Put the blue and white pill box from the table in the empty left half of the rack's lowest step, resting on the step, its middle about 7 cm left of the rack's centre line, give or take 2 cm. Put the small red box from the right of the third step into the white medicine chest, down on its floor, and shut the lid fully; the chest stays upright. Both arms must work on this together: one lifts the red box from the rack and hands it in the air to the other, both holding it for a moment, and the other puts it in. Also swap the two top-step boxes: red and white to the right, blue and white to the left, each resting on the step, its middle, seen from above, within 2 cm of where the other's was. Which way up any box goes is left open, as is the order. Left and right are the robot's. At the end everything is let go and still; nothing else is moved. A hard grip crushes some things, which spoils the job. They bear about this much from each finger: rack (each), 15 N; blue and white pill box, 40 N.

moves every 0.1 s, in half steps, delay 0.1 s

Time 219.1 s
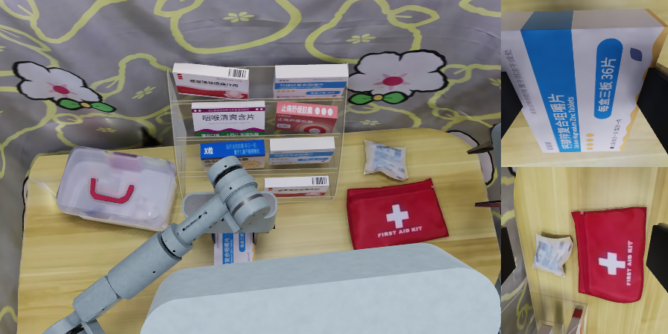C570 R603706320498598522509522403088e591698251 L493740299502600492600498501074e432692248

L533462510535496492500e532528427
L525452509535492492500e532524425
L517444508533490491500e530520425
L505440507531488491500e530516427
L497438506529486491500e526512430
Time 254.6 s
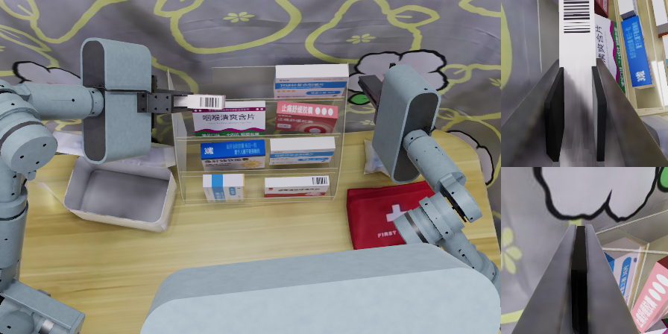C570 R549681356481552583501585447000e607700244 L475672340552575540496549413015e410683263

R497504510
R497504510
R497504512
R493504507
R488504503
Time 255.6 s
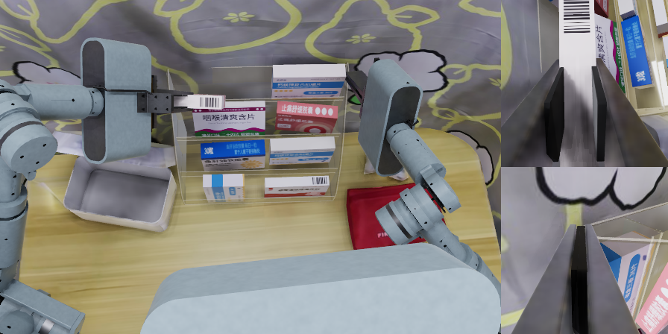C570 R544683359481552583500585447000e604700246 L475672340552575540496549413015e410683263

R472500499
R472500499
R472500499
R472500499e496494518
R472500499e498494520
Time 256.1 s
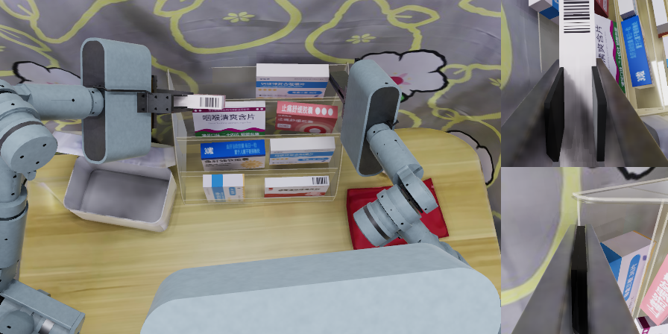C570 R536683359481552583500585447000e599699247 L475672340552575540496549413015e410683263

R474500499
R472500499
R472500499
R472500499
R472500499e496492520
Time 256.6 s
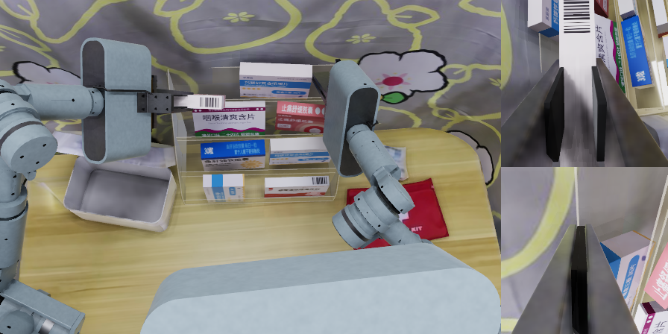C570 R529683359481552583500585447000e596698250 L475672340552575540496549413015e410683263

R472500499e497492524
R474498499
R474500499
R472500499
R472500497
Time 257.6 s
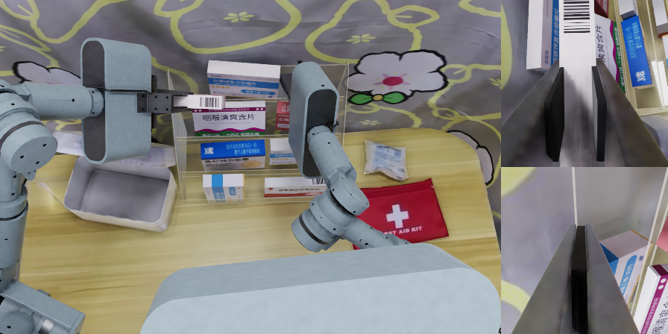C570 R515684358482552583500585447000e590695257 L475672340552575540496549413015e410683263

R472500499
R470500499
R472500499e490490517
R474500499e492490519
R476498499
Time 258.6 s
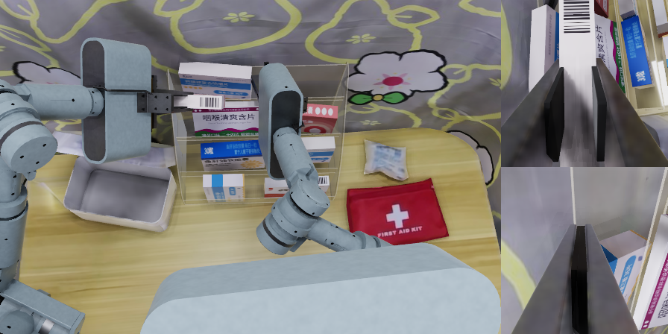C570 R503684358481552583500585447000e583691260 L475672340552575540496549413015e410683263

R500492496500500500514e505496511
R507484489500500500514e507498509
R511480487500498498520
R511482487500498500514
R511484489500500500515
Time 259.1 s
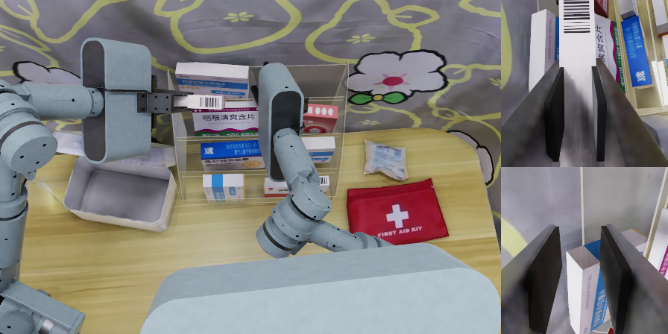C570 R504679355481552583501585447029e582691261 L475672340552575540496549413015e410683263

R509486489500500500511
R505490494
R502496500
hold
hold
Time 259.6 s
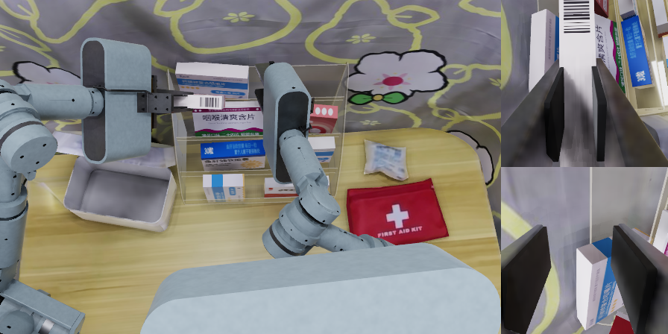C570 R505677354481552583501585447040e583691261 L475672340552575540496549413015e410683263

R504502500498500500500e498502498
R518510502492498501500e501504490
R534518504483496506500e506510483
R550522503479492510500e509514475
R562524501477490512500e510518465
R573524498478488516500e508518461
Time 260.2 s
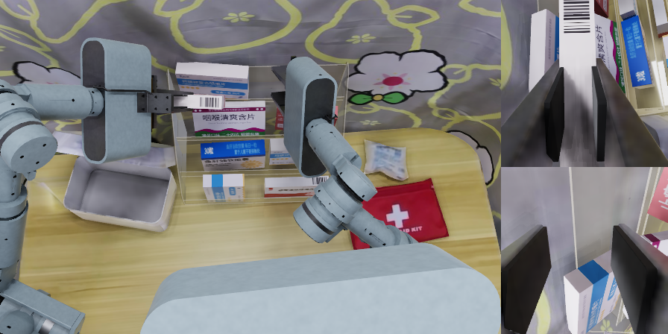C570 R514682355474561575501577437040e584693257 L475672340552575540496549413015e410683263

R579520492482486520500e511520453
R586516489486486521500e509520451
R592510486492486521500e507518450
R594502482498488522500e506516448
R594498482502492520500e505514450
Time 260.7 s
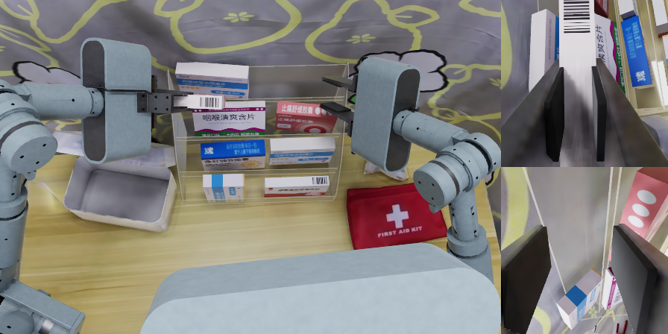C570 R538685351451563561497569427040e587699244 L475672340552575540496549413015e410683263

R588494481506496517500e505512456
R574494482509498511500e502508462
R556494484507498509500e501506470
R535498490503500506500e500504484
R515500496e499502494
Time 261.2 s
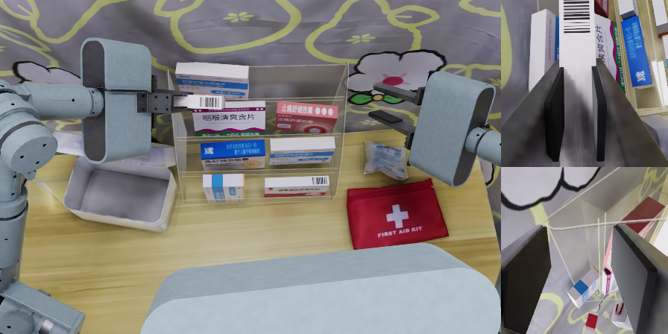C570 R555684347443554563492572431040e587701235 L475672340552575540496549413015e410683263

hold
hold
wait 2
L542504504496500498500e519496508
L638514511489498489500e561490517
L707518506488498485500e590486520
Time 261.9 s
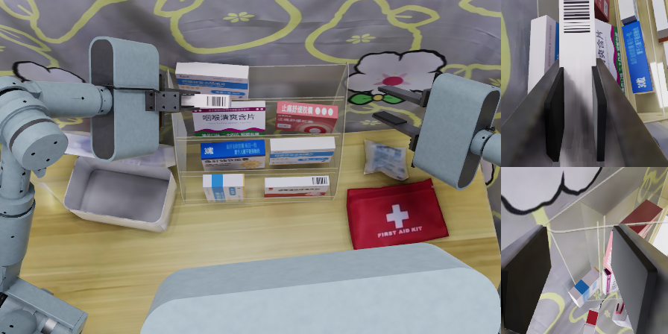C570 R556684347443553563492572431040e587701234 L482673342554575538498547412015e413682264

L668512494493500489500e573486514
L577504492e534494506
L514502498
hold
hold
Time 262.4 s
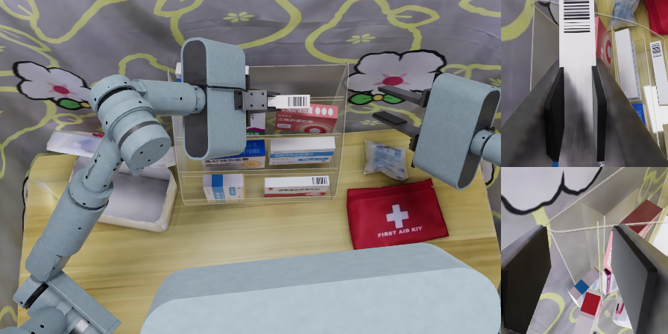C570 R556684347443553563492572431040e587701234 L510675341559573535501543410015e426680267

hold
L522504504500498504500e509490509
L571514512503494510500e527474525
L605518515510492515500e541464533
L584512509511494513500e535468526
L536504502505498507500e515486512
L508498501
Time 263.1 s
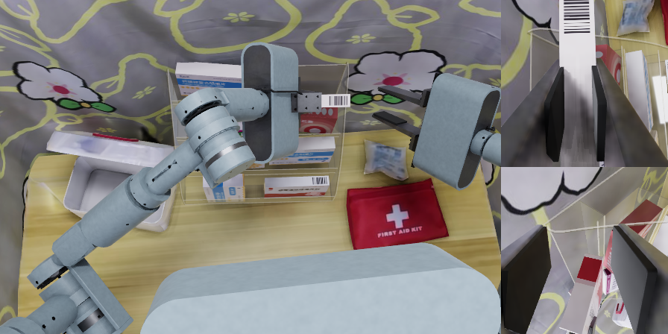C570 R556684347443553563492572431040e587701234 L527678343550576542502547412015e432674272

hold
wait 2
L499504508
L499508514
L498512520
L497512524
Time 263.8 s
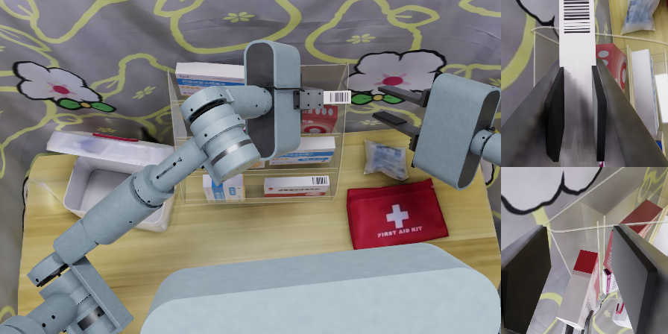C570 R556684347443553563492572431040e587701234 L527679346550576543502548412015e432674273

L495512524
L497512524
L498516522
L496518518
L497522510
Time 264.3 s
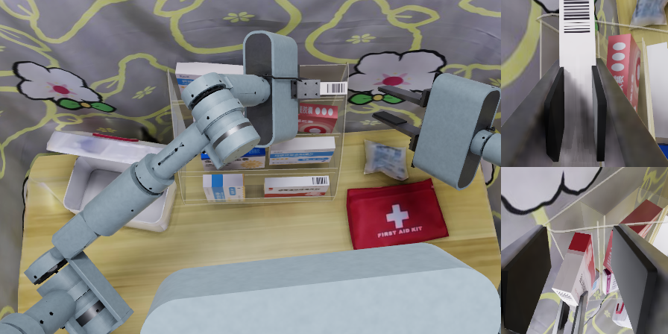C570 R556684347443553563492572431040e587701234 L526682352550576543502548412015e431673273

L500524504
L500520502
L498514500
L500506498500500500514
L500502500500500500514
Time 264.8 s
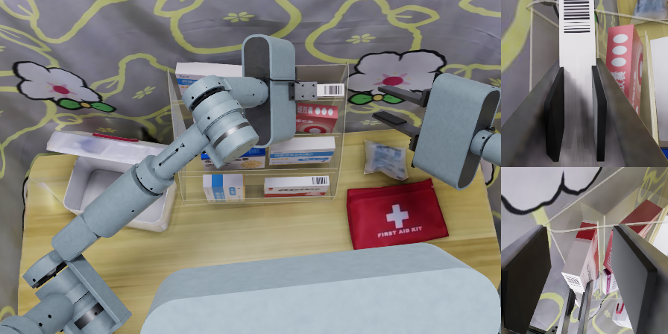C570 R556684347443553563492572431040e587701234 L526687353550576542502548412020e430674272

hold
hold
L500496504508500501500
L499494508514500501500
L499494508520500500500e498524478
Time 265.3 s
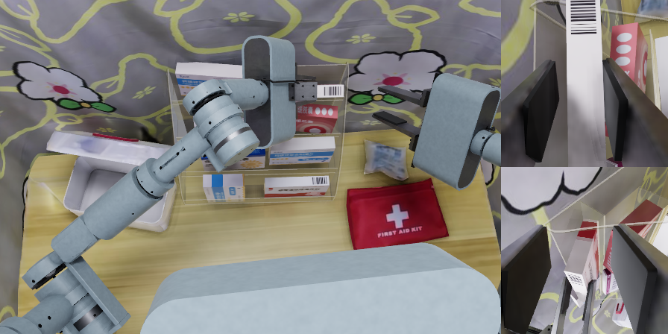C570 R556684347443553563492572431040e587701234 L526686354549574546502551414029e430675271

L499492510524500501500e499530470
L501496508522500500500
L501494508522500500500
L499492506522500502505
L499490506520500502505
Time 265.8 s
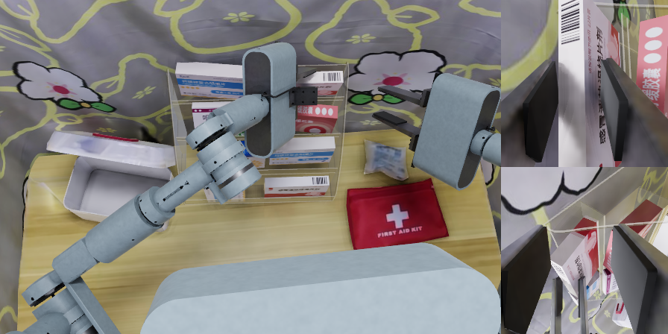C570 R556684347443553563492572431040e587701234 L526684357549563561502569427030e428681266

L498486498512500499500e511518475
L499482488e520512480
L502480484498500500506
L502480484500502500506
L502480484502502500506
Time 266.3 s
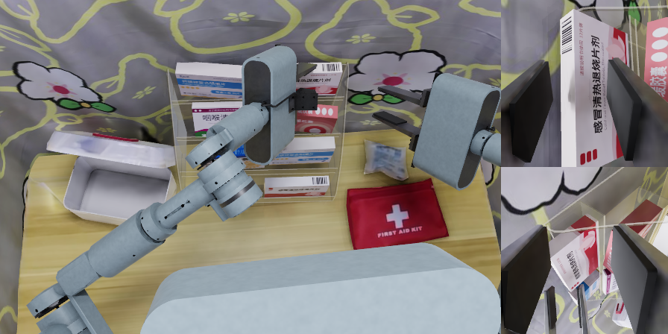C570 R556684347443553563492572431040e587701234 L525679355548558565502574432038e429684262

L500480482500500500504
L502480482500500500505e515502494
L502480482e515502494
L502484484500500500505
L501484488
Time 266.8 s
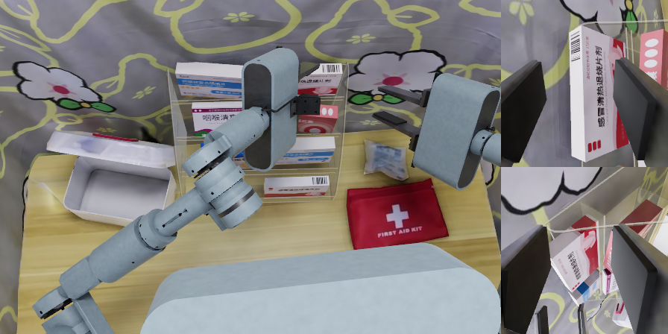C570 R556684347443553563492572431040e587701234 L526674350549558565501574433049e431684261

L501490492
hold
hold
hold
L492506499500498502500e500502496
L470520497497494510500e501508490
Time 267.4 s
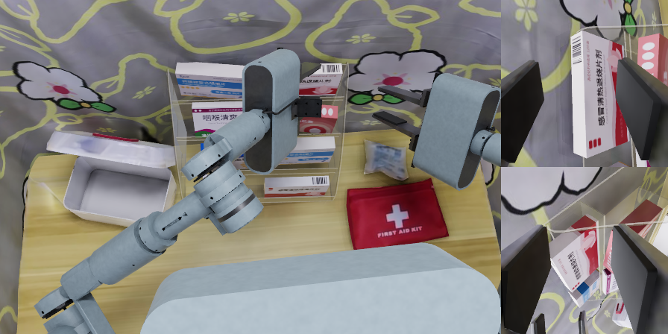C570 R556684347443553563492572431040e587701234 L525673349548559565501574433050e432684261

L443538490496488520500e504514480
L418550481495482526500e505520470
L393562468490478533500e506524462
L372562456488472537500e508526459
L360558439486468539500e509528453
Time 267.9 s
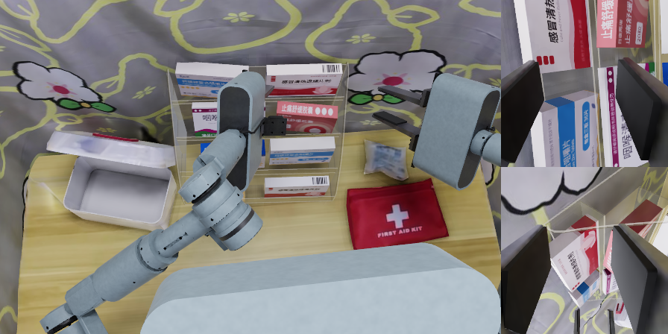C570 R556684347443553563492572431040e587701234 L503685344521571567495569428050e433688255

L357552422482468536500e510528449
L355546404478466534500e510526447
L367538393476466532500e510524449
L381528387477466528500e509520451
L399522387480470522500e507518454
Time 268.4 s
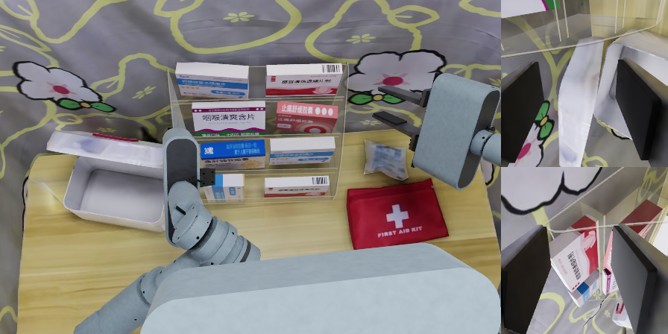C570 R556684347443553563492572431040e587701234 L464697320475582551500553415050e436695242

L422514399482476518500e504514462
L446508422485480512500e507510473
L471504455491488505500e506504485
L490502483e501502494
hold
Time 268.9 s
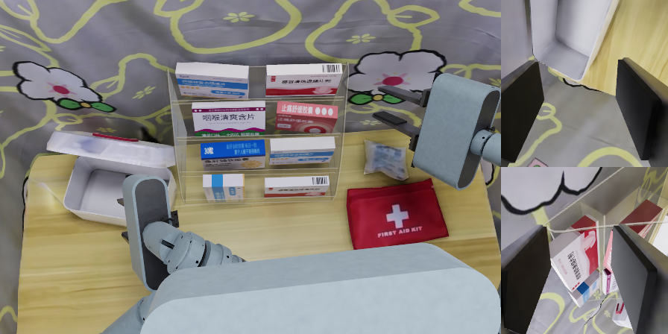C570 R556684347443553563492572431040e587701234 L448699300457584534510542410050e437697235

hold
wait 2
R482504502500496502500e508502501
R439516504497486510500e528504503
R400536499492476521500e546508503
R390548490485476527500e554508500
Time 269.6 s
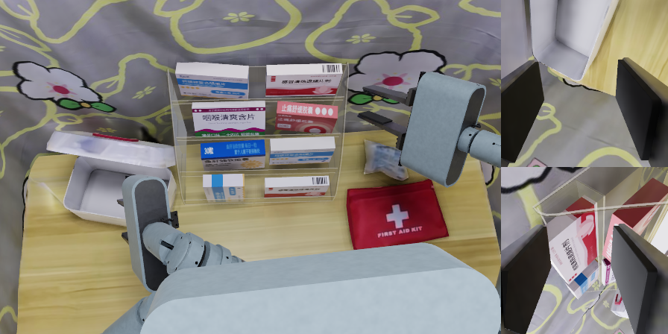C570 R546686347435550558492571430040e590701234 L448699300457584534510542410050e437697234

R411552484482482522500e550506501
R445540484486488515500e534504500
R481518492493496505500e514502500
R498506498
hold
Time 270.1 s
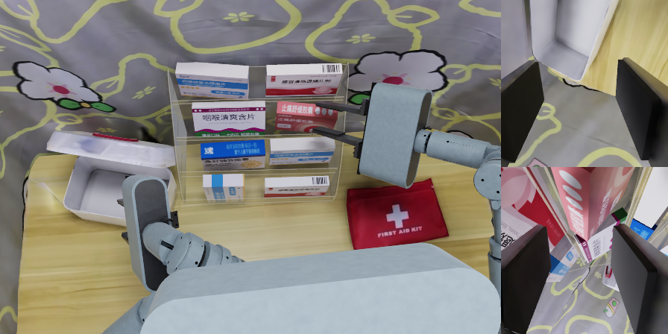C570 R530695345422545544491561422040e599702235 L448699300457584534510542410050e437697234

hold
hold
R499508508500498500485
R498516518500496500485
R500514516500498500494e532500518
R501514506e538500506
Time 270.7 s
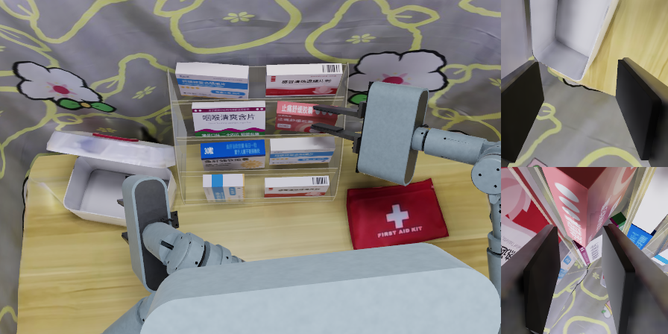C570 R530697346422545543492561421027e601702236 L448699300457584534510542410050e437697234

R502520500
R500518498
R500516498
R500512496504500498500e519502490
R499506494508500499500e524502486
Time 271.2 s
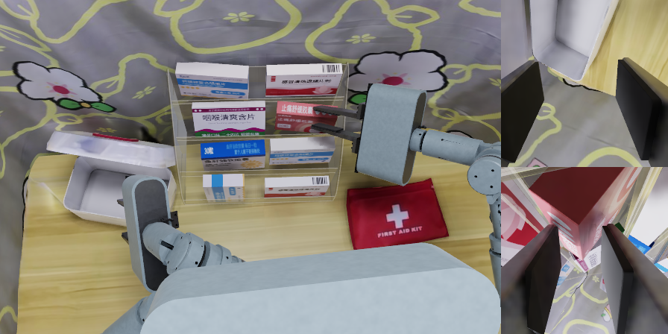C570 R530700347422544544492562422026e605703234 L448699300457584534510542410050e437697234

R499506488514498498500
R500504486520500498500
R500506482526500499500
R498508478528500497500
R498508484514500498500
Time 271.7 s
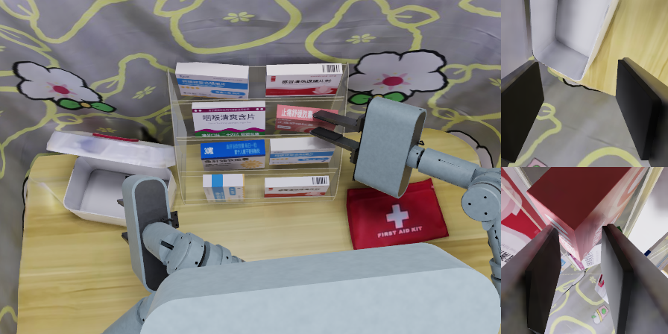C570 R530701344422537551493576436026e609703225 L448699300457584534510542410050e437697234

R499506488514500500500e517498472
R499506488522500498500e522498460
R500510484516500498500
R499506488514500498500
R499506488516500498500
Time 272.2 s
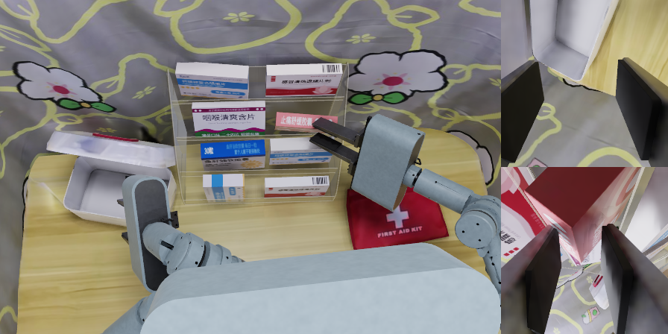C570 R529702341423529557495586450026e612703215 L448699300457584534510542410050e437697234

R499506488516500500500
R501504492510500499500
R501500494
R499492494
R500488500496500502513
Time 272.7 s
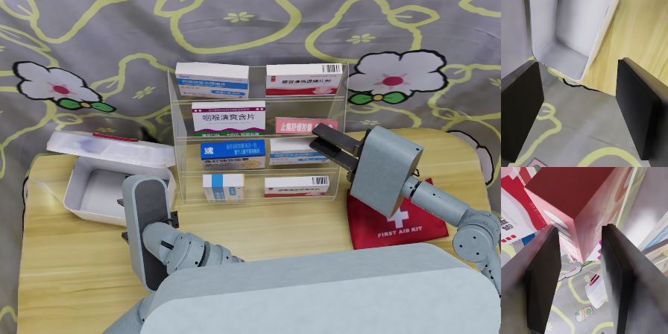C570 R529702339423524560496591458026e614702211 L448699300457584534510542410050e437697234

R501486506492500501513
R501484512486500500516
R500484514480500502512
R501486510488500501500
R500492504
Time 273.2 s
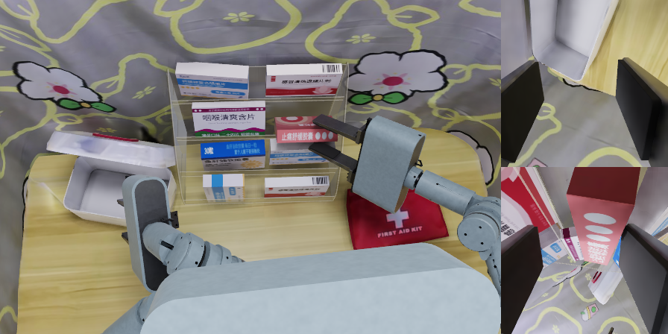C570 R529700340423530556495585447051e612703215 L448699300457584534510542410050e437697234

R500498502
hold
hold
R502506500494496501500
R506510503490492501500
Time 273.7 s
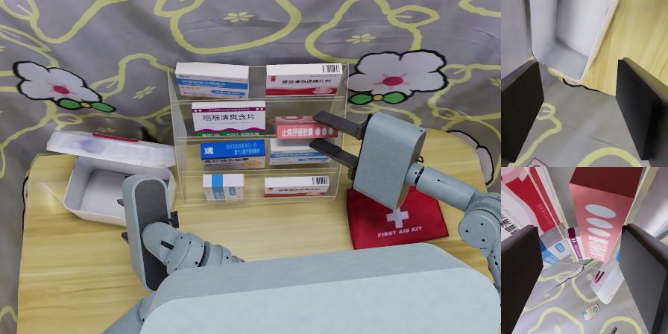C570 R529699340422531555496584446051e612703218 L448699300457584534510542410050e437697234

R509512507486488500495
R509514507482486500495
R509512509482488500495
R509512509480492500495
R505510511480496500495
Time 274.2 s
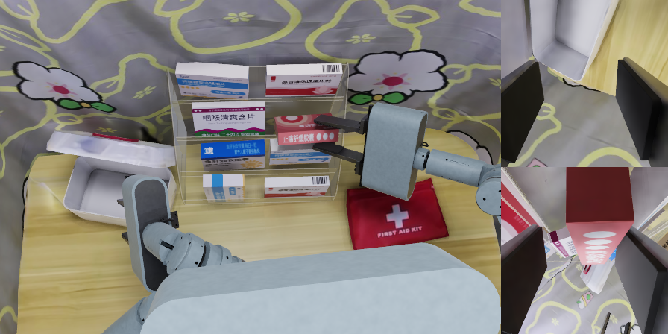C570 R531703341417539539502573431044e618702230 L448699300457584534510542410050e437697234

R503508510480498498495
R501506506480500498495
R499504506484500500495
R500502504492500501495
R500500502498500500495
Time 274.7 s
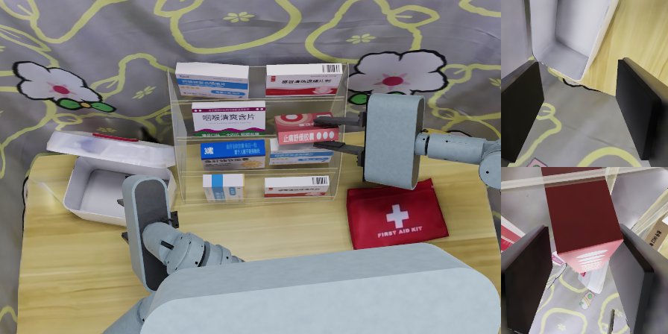C570 R531705342417545532503562421037e618701238 L448699300457584534510542410050e437697234

R500500500500500500495
R502498502500500500495
R502498500500500500495
R500498500500500500495
R500500500500500500495
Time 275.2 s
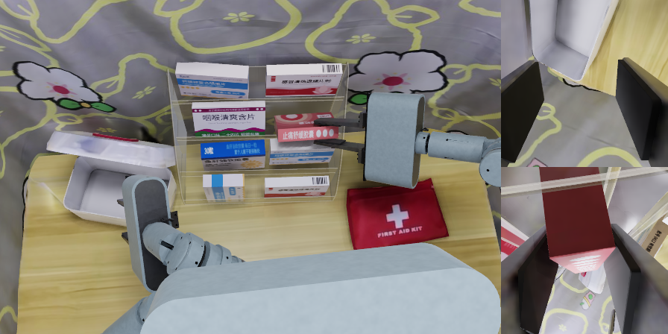C570 R531705342417545532503561421029e618701239 L448699300457584534510542410050e437697234

R500500502500500500495
R500500500500500500495
R500500500500500500495
R500492500500500500495
R500484500500500500495
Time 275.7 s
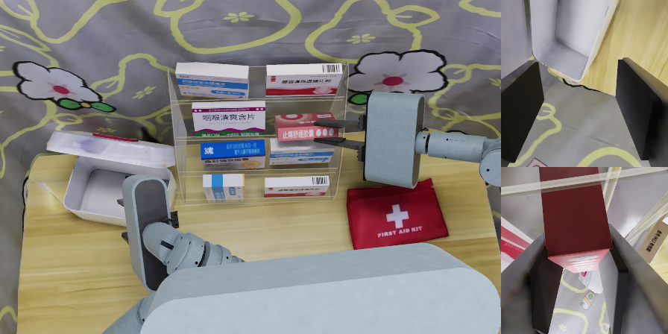C570 R531705342417545532503561421022e618701239 L448699300457584534510542410050e437697234

R500478500500500500495
R500476500
R500476496498500500500
R501478492
R501480486496500500508
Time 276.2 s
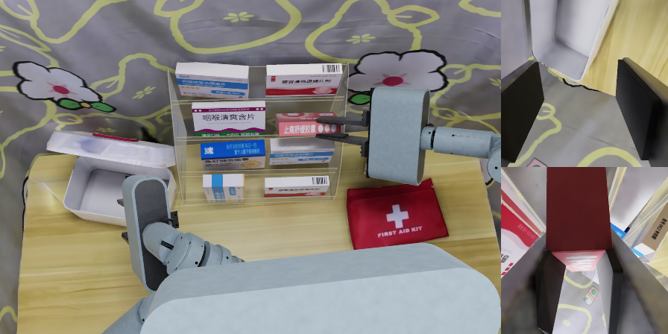C570 R531699342416545531503560420020e618701241 L448699300457584534510542410050e437697234

R500484482492500499500
R500484482492500499500
R500484482494500499500
R500484482494500499500
R500484480492500501500
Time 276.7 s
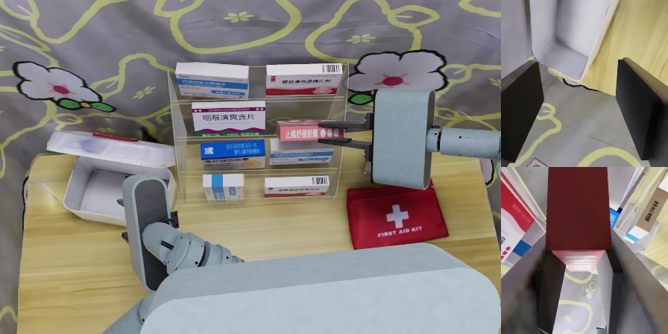C570 R531695337417548528503555416020e619701242 L448699300457584534510542410050e437697234

R502484480492500501500
R502484482494500499500
R500486484494500499500
R500488486
R501492492
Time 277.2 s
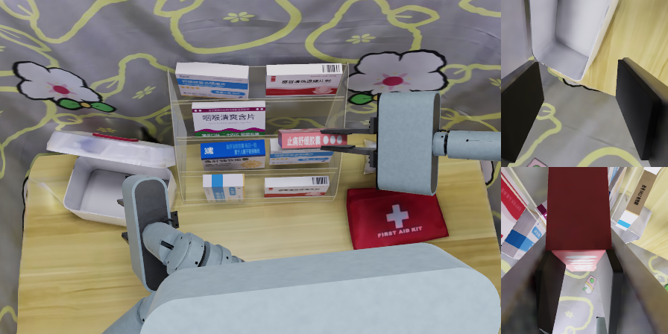C570 R532691332417550525503549413020e619700243 L448699300457584534510542410050e437697234

hold
hold
hold
R489516487492500499500e496502496
R467550450474502497500e490506479
R445582410456504495500e482508458
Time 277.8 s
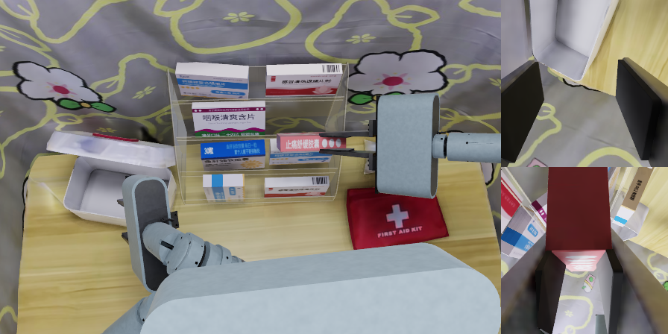C570 R530693329417551523503544410020e618701242 L448699300457584534510542410050e437697234

R434594384450504493500e478510445
R439582389457504491500e479508450
R460550423470502495500e486504466
R485518468488500499500e496502485
R498504496
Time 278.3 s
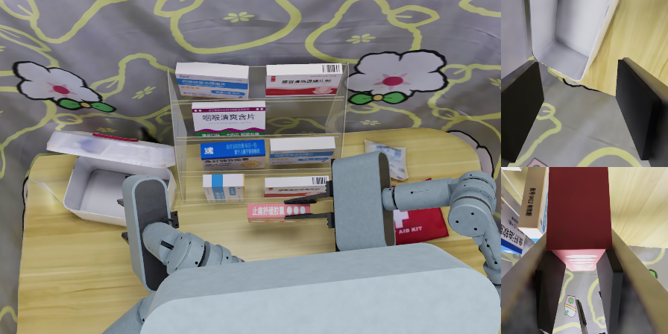C570 R517711305421561505502510401020e614702231 L448699300457584534510542410050e437697234

hold
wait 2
R473502505504500500500e489500505
R406506514512498501500e459498522
R331506516520494504500e427496539
R282496509530490505500e404488550
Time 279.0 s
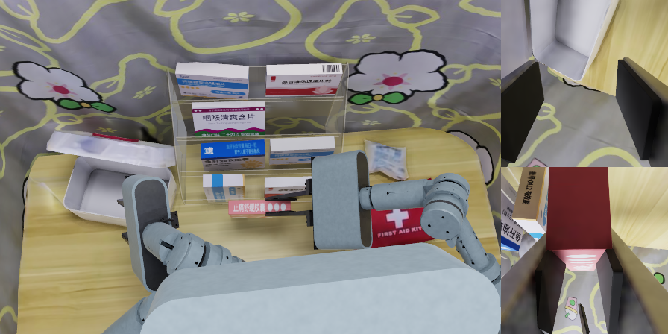C570 R498713308420559510502519402020e607702235 L448699300457584534510542410050e437697234

R274482492536486504500e400482550
R310474476534486504500e415480539
R378478477526490503500e447486525
R451490487510494501500e479494508
R492500497
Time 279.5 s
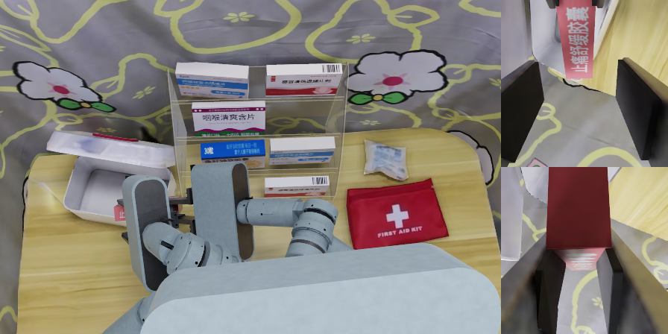C570 R458708305417553516509542410020e589699243 L448699300457584534510542410050e437698234

hold
hold
hold
L498508504
L495514508
Re522498524 L491516507498500500495
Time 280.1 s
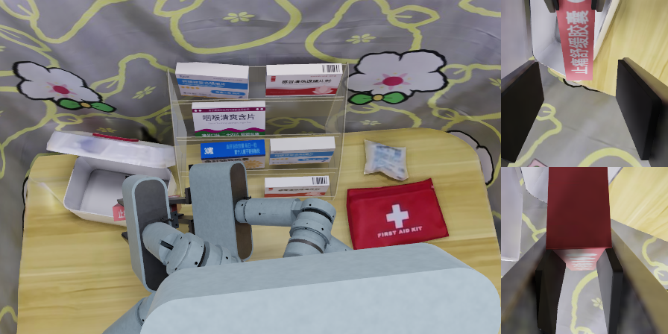C570 R458708305417553516510542410020e589698244 L448701300457584535510542410050e436698234

Re525496531 L491520509498500500495
L491520509500502500495
L489520507
L489522509500500498495
Re523496529 L489522509
